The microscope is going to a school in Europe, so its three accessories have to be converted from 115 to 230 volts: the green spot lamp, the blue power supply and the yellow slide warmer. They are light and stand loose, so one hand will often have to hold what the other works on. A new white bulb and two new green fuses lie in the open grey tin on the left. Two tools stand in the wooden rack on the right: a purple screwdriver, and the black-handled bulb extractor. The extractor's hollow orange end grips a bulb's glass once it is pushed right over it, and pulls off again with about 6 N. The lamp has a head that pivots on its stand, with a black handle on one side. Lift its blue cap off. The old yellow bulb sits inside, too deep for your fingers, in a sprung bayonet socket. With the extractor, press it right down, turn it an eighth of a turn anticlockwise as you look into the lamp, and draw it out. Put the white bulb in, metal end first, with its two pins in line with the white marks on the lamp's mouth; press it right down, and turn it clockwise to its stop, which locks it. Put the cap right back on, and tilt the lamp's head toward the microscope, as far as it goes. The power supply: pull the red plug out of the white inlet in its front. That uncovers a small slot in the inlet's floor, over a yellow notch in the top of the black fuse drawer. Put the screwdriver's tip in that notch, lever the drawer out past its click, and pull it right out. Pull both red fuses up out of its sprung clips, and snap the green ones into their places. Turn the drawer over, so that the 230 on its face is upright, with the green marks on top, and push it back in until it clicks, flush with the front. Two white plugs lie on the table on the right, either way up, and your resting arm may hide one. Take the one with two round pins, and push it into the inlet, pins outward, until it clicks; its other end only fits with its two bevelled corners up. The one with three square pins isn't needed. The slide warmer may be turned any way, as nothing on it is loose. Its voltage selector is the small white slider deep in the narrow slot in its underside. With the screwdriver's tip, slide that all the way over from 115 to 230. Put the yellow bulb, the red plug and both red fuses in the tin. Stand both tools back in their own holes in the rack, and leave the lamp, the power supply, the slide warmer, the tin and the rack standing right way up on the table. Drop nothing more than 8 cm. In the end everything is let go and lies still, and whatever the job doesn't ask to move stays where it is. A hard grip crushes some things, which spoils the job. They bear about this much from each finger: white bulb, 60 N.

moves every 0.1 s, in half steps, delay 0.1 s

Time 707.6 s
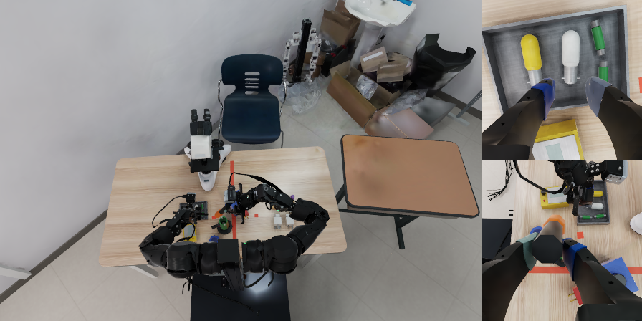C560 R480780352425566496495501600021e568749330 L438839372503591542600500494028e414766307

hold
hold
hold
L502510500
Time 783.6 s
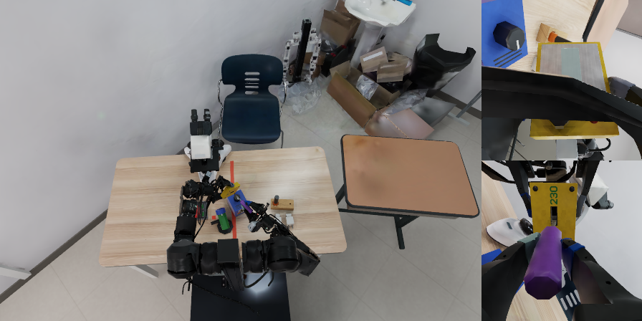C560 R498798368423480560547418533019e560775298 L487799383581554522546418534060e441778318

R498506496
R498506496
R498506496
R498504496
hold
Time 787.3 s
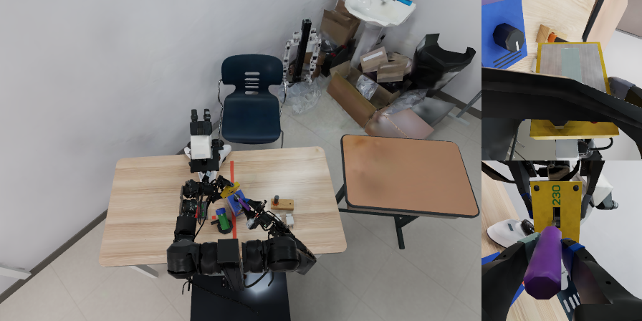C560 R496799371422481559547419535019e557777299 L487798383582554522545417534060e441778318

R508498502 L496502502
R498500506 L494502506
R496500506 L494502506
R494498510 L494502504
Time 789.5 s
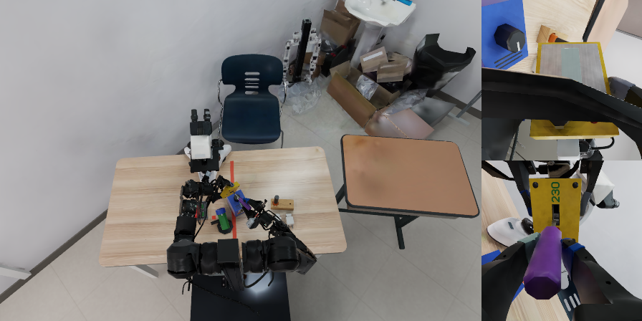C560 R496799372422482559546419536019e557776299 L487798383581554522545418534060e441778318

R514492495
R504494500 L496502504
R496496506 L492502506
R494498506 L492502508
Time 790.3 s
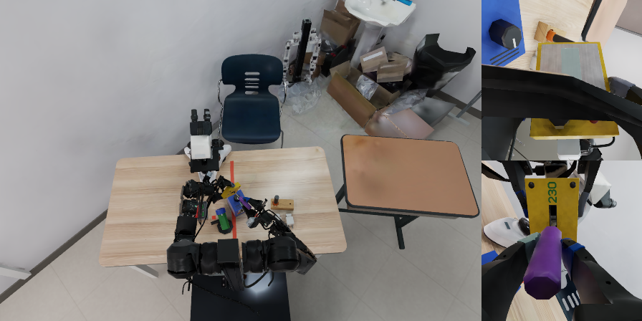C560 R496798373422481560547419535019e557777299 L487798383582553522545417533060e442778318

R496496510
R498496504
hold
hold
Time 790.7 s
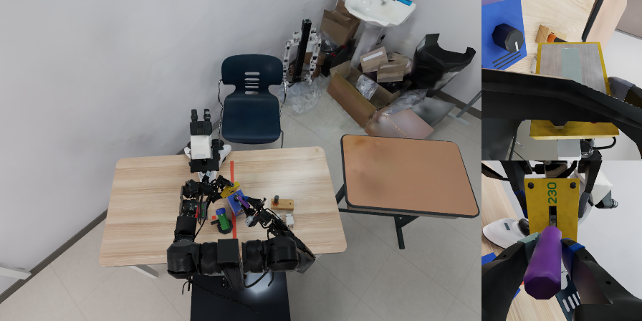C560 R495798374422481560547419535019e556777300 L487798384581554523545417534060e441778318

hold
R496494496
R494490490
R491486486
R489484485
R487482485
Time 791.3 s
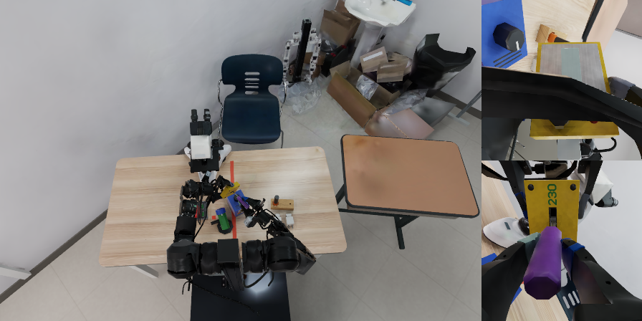C560 R495798373423483562547419535019e557777299 L486798383581554522545418534060e441778318

R485480483
R485480485504496502490
R489484487504496502490
R494488492
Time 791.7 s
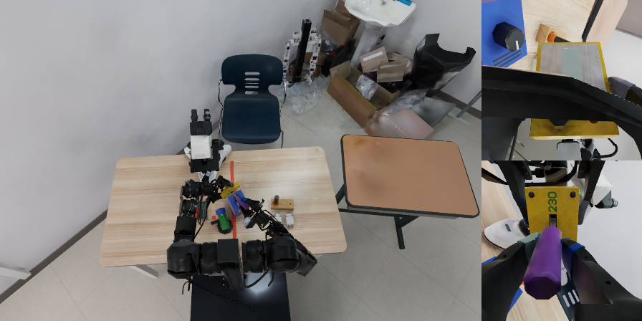C560 R493797372424483563547419535019e557776297 L486798383581554522545417534060e441778318

R494490494504496502490
R494490494504496502490
R494490494504496502490
R494490494
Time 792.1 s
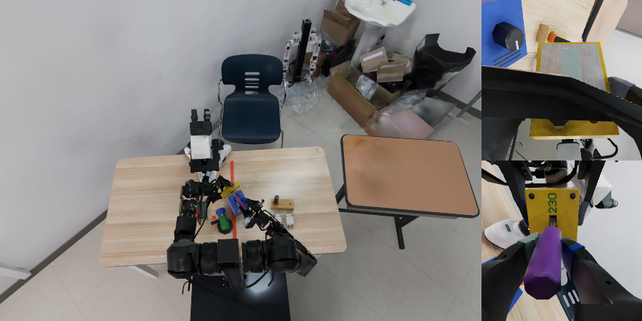C560 R493796372424483562547419535019e558776297 L487798383581554522545417534060e441778318

R496492496
R496494498
R498494498
R498496498
R502498504
R507500512502500502490
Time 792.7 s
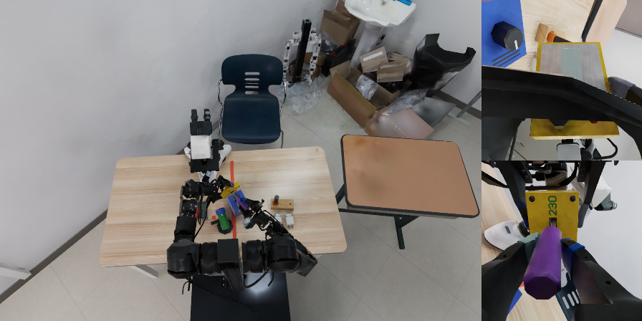C560 R493796371423482561547419535019e558776297 L487798383582553522545417533060e441778318

R524502491
R539504468
R537508468486508501490 L476518491509494516490
R531514485470518501490 L453534480519490529490
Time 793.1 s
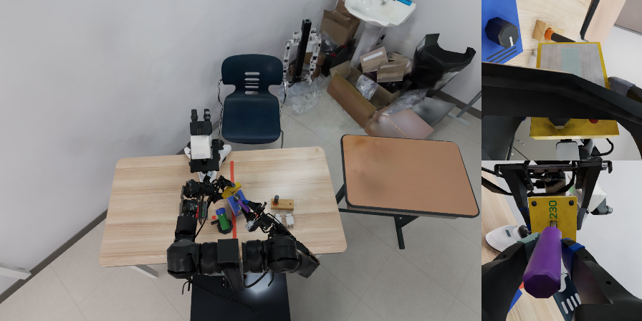C560 R496794366423479561550420535019e560775294 L485800383578557525549419532060e441779315

R520522497460522498490 L453530466521494529490
R514522499460520500490 L457524466523494527490
R510518502460520500490 L459522468523494527490
R512520503460520498490 L459524466523496527490
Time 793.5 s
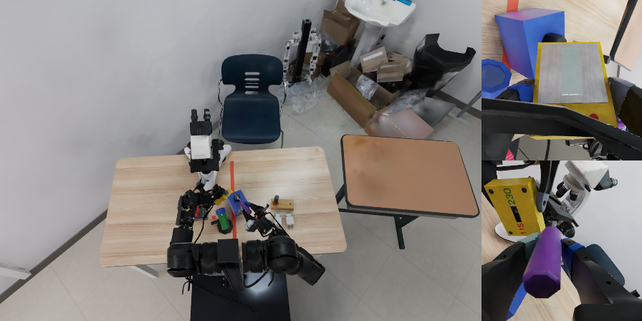C560 R498795366433493574557432546019e563772288 L476807376563568538564427525060e437781304

R510518500462520500490 L457522468523496527490
R510522498462520500490e495498474 L457524468523494527490e497504432
R508522498460518500490 L457524468521494525490e501500430
R508520498460520502490 L459524468521494525490
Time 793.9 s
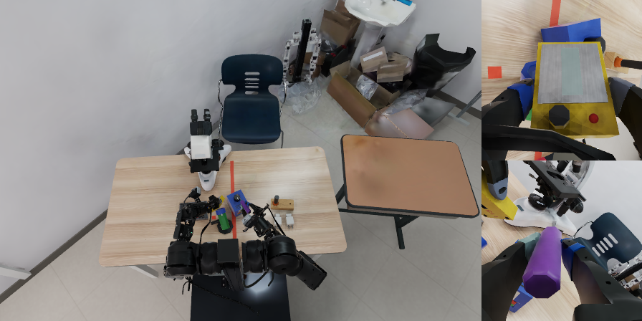C560 R499795367443510581565446553019e563771285 L466813371546572551577439517060e434782290

R508516500462520500490 L459524468523494527490
R506516500462518500490 L457524466521494527490
R508518500462518500490 L460528464519494525490
R508522498462518500490 L461530466521494525490
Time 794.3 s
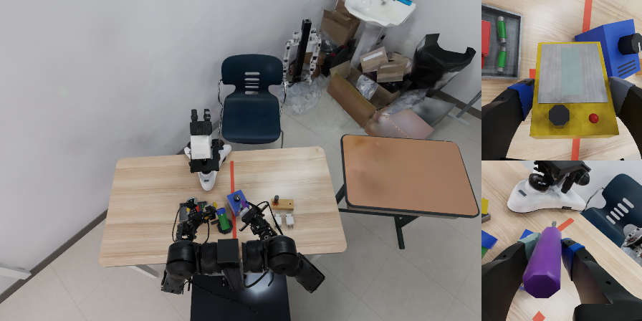C560 R499796367453528584574461555019e560773283 L457819365529570565587453513060e434780277

R508522498462518500490 L461528466521494527490
R508522498462518500490 L459526470521494527490
R508524498464518500490 L459528468519492527490
R508526496462518500490 L459532466519492525490
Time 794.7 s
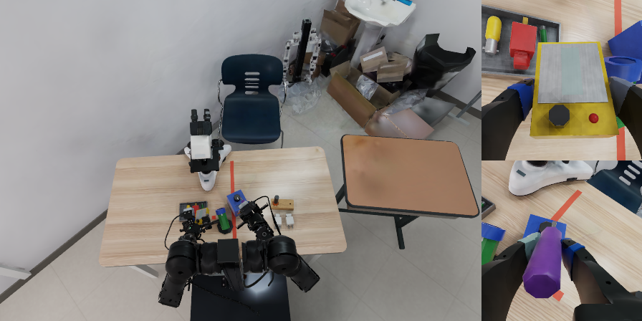C560 R499797367462546580582476552019e556776284 L448824359510563577595471511060e435776268

R508534496462518500490 L460534464519492525490
R510536498462518500490 L457534466519492527490
R510546496460518500490 L456534464517492527490
R510550496460518500490 L454534464519490527490
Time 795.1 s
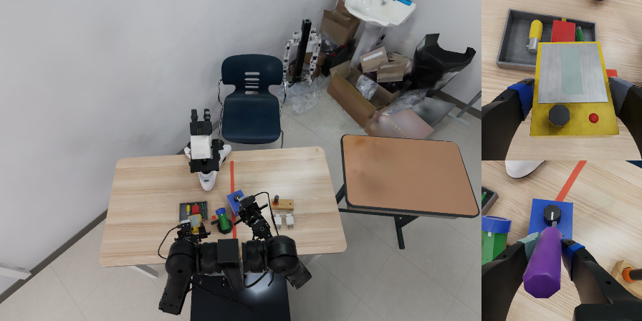C560 R500801367470562572589491545019e549779287 L439830353494551586598489513060e438774263

R508564494460518500490 L461542468517492523490
R510570494462516498490 L471550473511494519490
R510556490472510497490 L482532489506496510490
R510550490474510497490 L494526502
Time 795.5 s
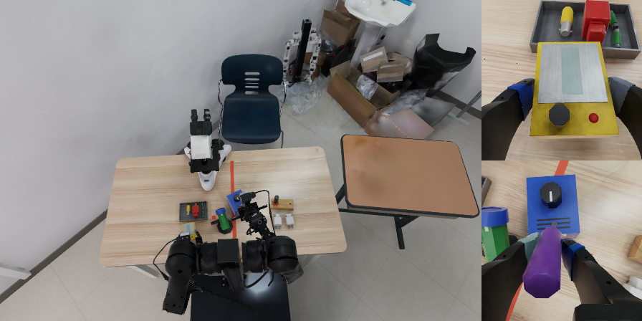C560 R500809368475575562593501536019e543782291 L433838346484543589598501517060e440776264

R508554490470510499490 L498526506
R508556490472508499490 L498530504
R510542490480506497490 L498518504
R509536488486502495490 L498506506
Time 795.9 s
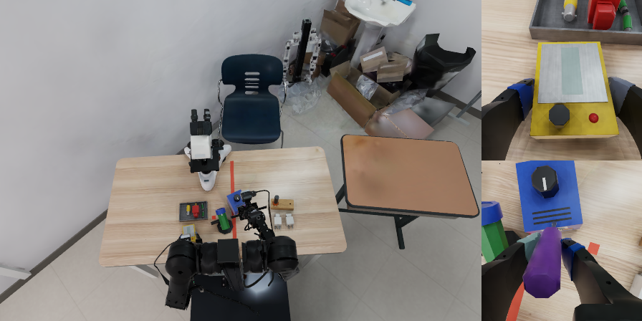C560 R500815368478581555595507529019e541783294 L432843347484542589598501517060e441778268

R502534492490498496490 L500502506
R502536492490496496490 L500502506
R505536488488496495490e512498509 L500502504
R507540484488498493490e514498507 L500502504500498500525
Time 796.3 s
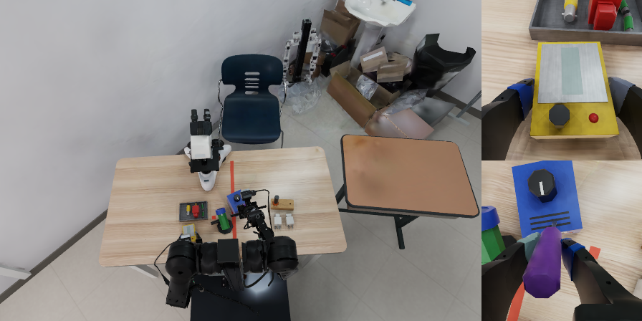C560 R499816371476579556595508529019e540783295 L432843347484540590599501517060e441779269

R509544482488498491490 L500502502500498500525
R509548480486498493490 L502502502500500500521
R511548476482498493490
R513546473480498491490
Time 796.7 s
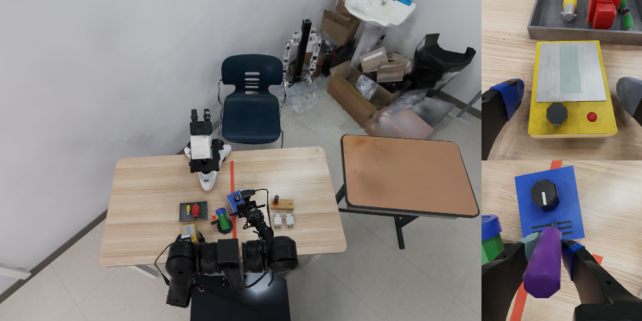C560 R498816373476577559595508529019e541783296 L432843347484540590598501517084e442779269

R515546469480498491490
R515546469480498491490
R515546469480498491490
R515546469480498491490
R515546469480498491490
R515546469480498491490
R517528471480498491490 L498470500
R517508473480498489490 L496442500
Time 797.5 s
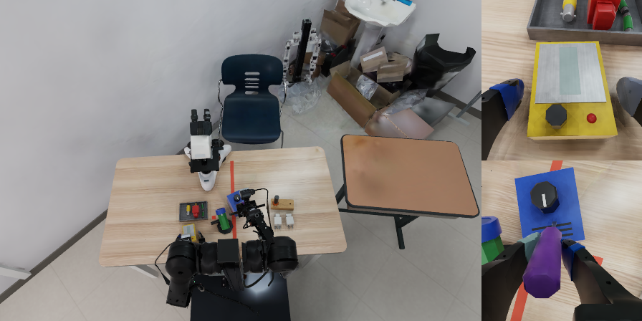C560 R498816373476578558595507529019e541783296 L433842348484541590599501517084e441778268

R524504461482498491490 L520440511500516500500
R526500457490500494490 L543454524498530500500
R522508463490500494490 L537474520498524500500
R522514457490498496490 L539478522498524500475
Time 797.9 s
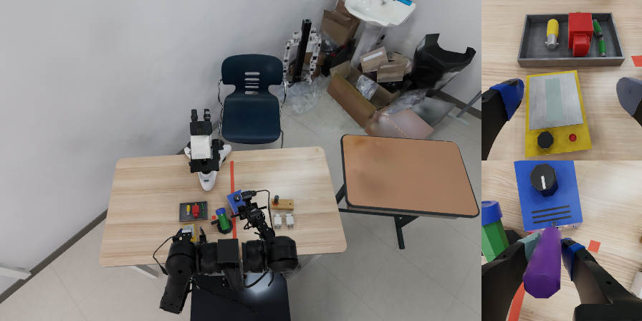C560 R501814367478581554595507529019e543782294 L438832352496540592600501504084e436775265

R528516445492498498490 L549480528496532500475
R524518455492498496490 L558470537500538500483
R515518475492498496490 L556468539500538502495
R509516488492498496490 L554472536498538502500
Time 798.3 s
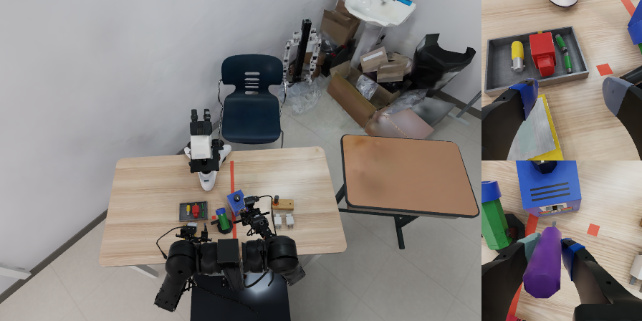C560 R503814361477581554595508529019e546781289 L448828357517543589598501481057e431775268

R511518488492498494490 L554470536500538500500
R511518486492498494490 L554470536500538500500
R511518486490498496490 L557472535498538502500
R508514490494498496490 L555474534498538502500
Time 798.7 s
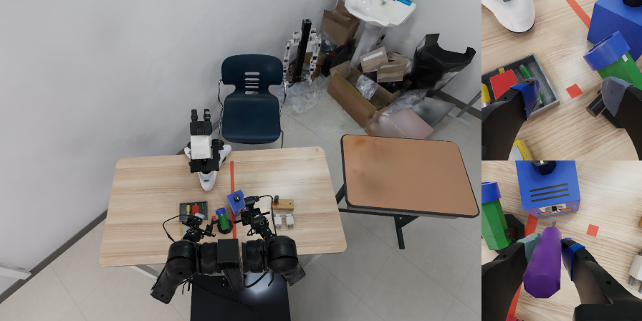C560 R503814361477582553595507530019e546781289 L460823364540545580589501455056e427776276

R506510494 L555474534498538500500
R502508496 L553474534498538500500
R500504498 L551476534498538502500
L552476536498536502500
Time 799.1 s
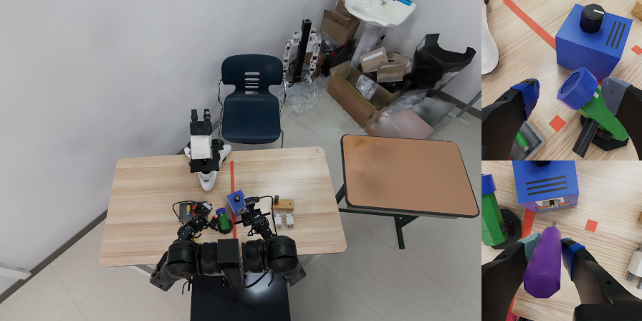C560 R504816360478583551595506530019e546781289 L472818370561545565573500432056e425777287

L552478536498536500500
L553482534498536500500
L545490530498530502500
L533494523500522500500e497486560
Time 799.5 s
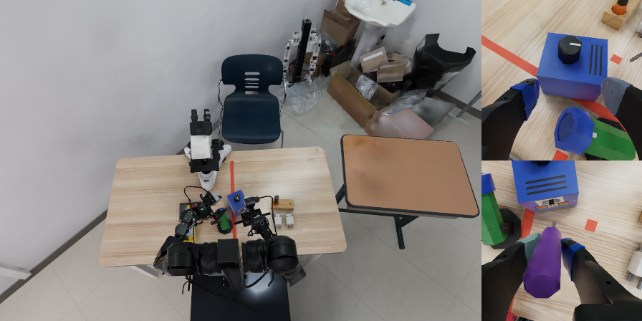C560 R504816360479583551595506530019e546781289 L481814377574546548554500416056e426778301

L525504517498516500500e494484550
L517512513498512504500
L515510513500508502500
L520506509500506498500
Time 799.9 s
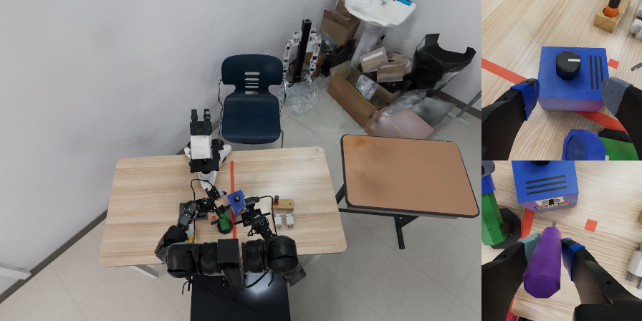C560 R504816360479583551595506530019e546781289 L486816380578547541547500412056e426776310

L516508507498506500500e497486528
L512506505e489482528
L506508504
L502512504
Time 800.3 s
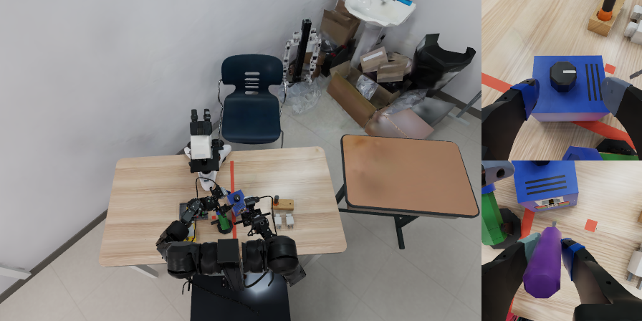C560 R504816360479583551595506530019e546781289 L489817381579547538544499410056e427774314

L506512504
L508506502
L504502500e496492508
Le494492508
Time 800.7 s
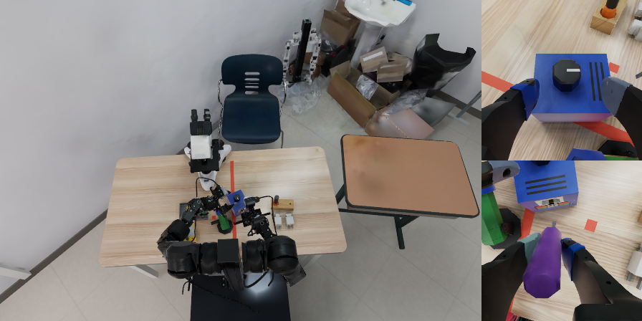C560 R504816360479583551595506530019e546781289 L490818381580547538544499410056e428774315

hold
hold
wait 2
R491504514 L506510504
R483506525502502500490 L510516510
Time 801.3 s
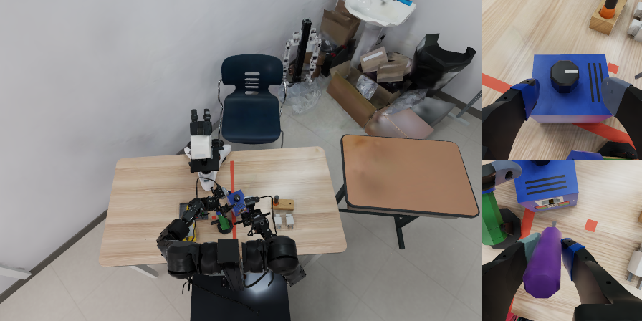C560 R504816361479583551595506529019e546781290 L489819382579547539544499410056e428773316

R481504527 L514516509
R483508517 L514514507
R487512515 L512516507502502500500
R489514512500500502490 L512514507e509492520
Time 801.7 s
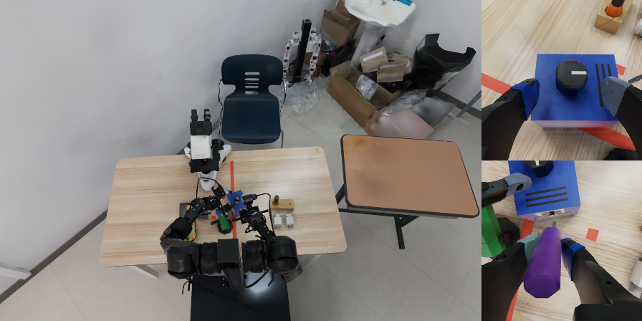C560 R502818365480583552596505529019e543782292 L492822384579547539545499410056e431773319

R490512510 L512512507e505490520
R492506506 L506508504
R492506506 L506504502
R492510506 L506502502
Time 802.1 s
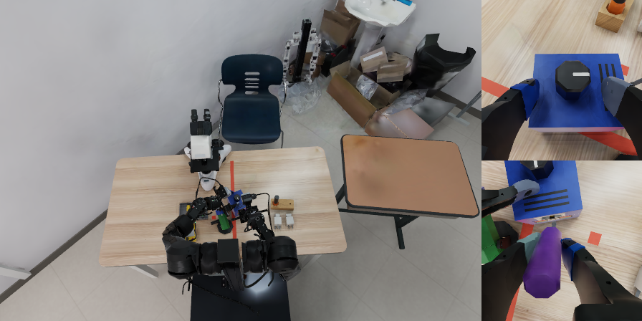C560 R501820366480583552596505528019e542782294 L492824384579547538544499410056e432773321

R494512506 L508502502
R494506504e508498506 L506500502
R494500504e510498506 L504500500502500500460
L504500500502500500460e496494508
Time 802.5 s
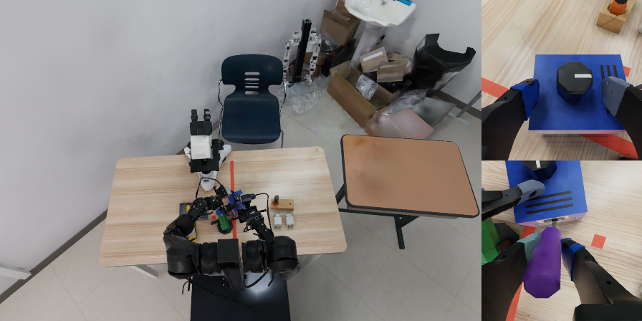C560 R500822367479583551595506529019e542782294 L493824385579547539545499410042e433773322

L504500498502502502460e496492508
L500500500500502502471
L500500500500500502471
L500500500500500500471
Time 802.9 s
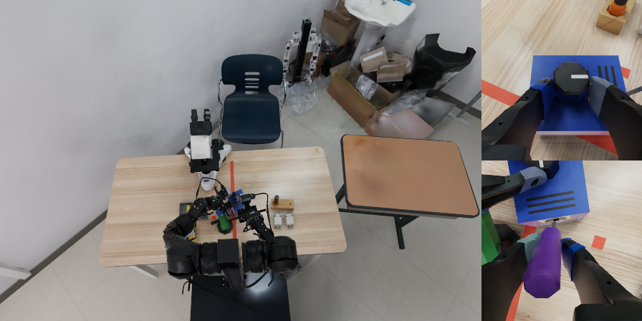C560 R500822367479583552596506529019e542782295 L494824385579547539544500410030e433772323

hold
hold
hold
hold
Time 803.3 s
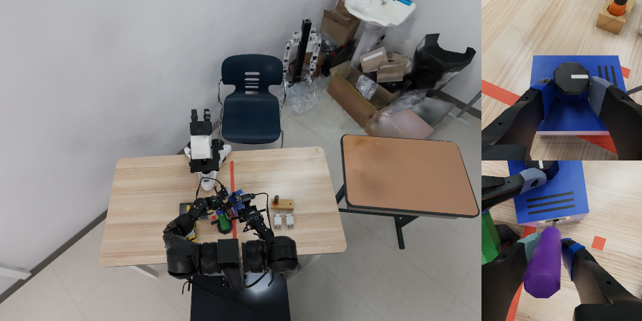C560 R500822367479583552596506529019e542782295 L494824385579547539544500410030e433772323

R502502504
R504504508
R504506508
R500508506
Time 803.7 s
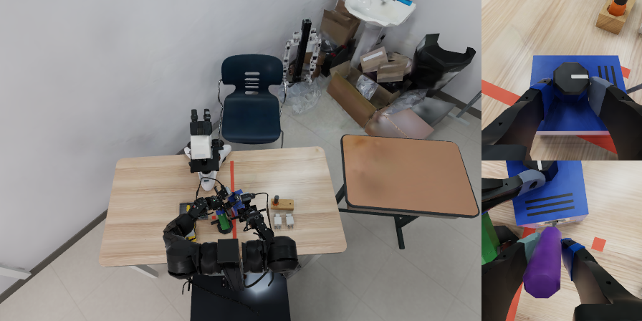C560 R500823368479583552596506529019e542782295 L494824385579547539544500410030e433772323

R498508502
R496508502
R498508500
R498506498
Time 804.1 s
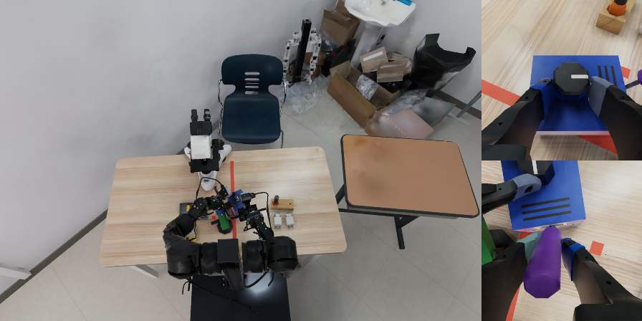C560 R500823369479582553596506529019e542782296 L494824385579547539544500410030e432772323

R500506496
R500506496
R500506496
R498506496
R498504498
R500504498
R502502492
R503502488
R501496488
R501494488
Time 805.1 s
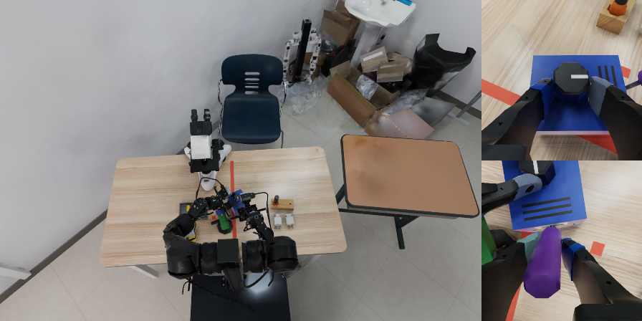C560 R500823368479582552595506529019e542782296 L494825385579547539544500410030e432772323

R498498496
R492498506
R494502506
R494504504
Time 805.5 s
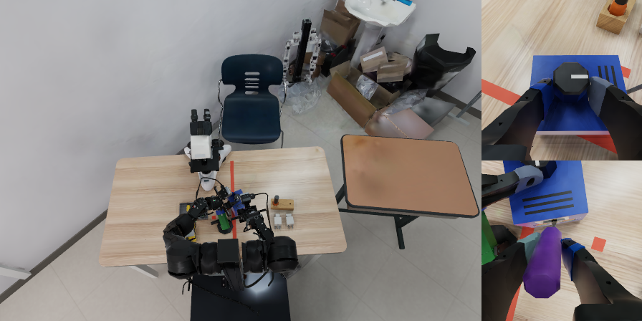C560 R500824368479583551596506529019e542782295 L494825385579547539544500410030e432772323

R496502502
R496500502
R496498502e508498504
Re508498504
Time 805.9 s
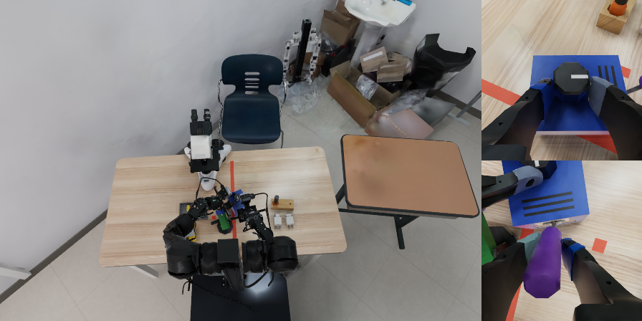C560 R499825368479583552596506528019e542782296 L494825385579547539544500410030e432772323

hold
hold
hold
R502506506
R502512510498500500490
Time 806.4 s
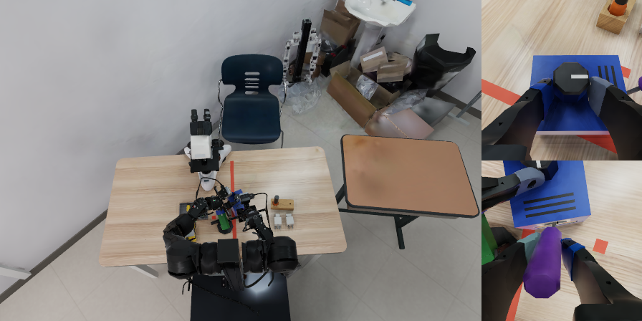C560 R499825369479583552596506529019e542782298 L494825385579547539544500410030e432772323

R502512510488500493490
R500504508480500489490
R500500508477500487490
R500500506475502485490
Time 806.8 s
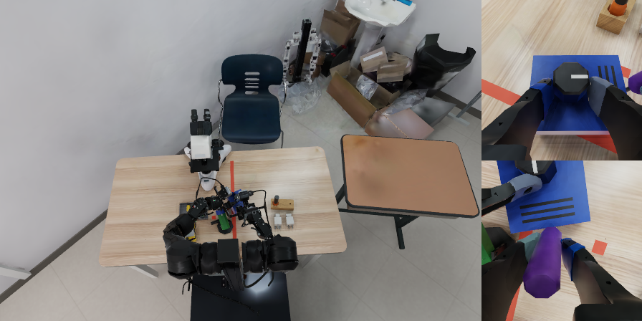C560 R499826370483589542596504529019e540782304 L494825385579547539544500410030e432772323

R502502504473502485490
R502502502473502485490e489484562
R508504494482502491490e508488536
R513504485494500496490
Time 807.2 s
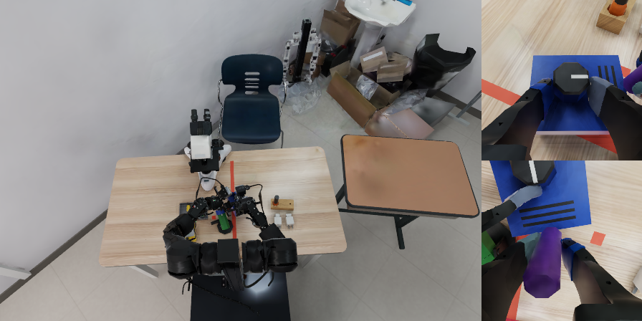C560 R498825371490596528596501528019e537781312 L494825385579547539544500410030e432772323

R519504479
R515504477500502500490
R515504479502502500490
R511502484
